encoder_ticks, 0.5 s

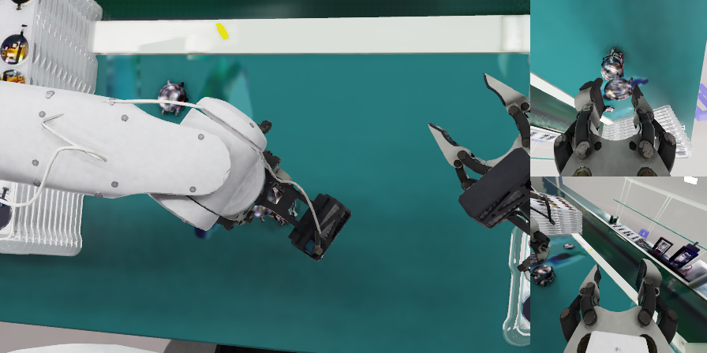R joints -33 1 -8 -113 -47 8 -44, 377 -253 252, 73 68 -1, 64 -68 36, 66. L joints -3 -82 20 -99 21 -27 -66, 284 -21 121, 0 0 -100, -86 51 0, 44. Camera 199 -178 859, 15 20 -97, 8 -98 -19
1672,2054,1954,764,1509,2141,1547,66,2014,1120,2272,927,2288,1745,1292,44

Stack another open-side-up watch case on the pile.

1672,2054,1954,764,1509,2141,1547,66,2017,1094,2270,963,2294,1715,1301,0
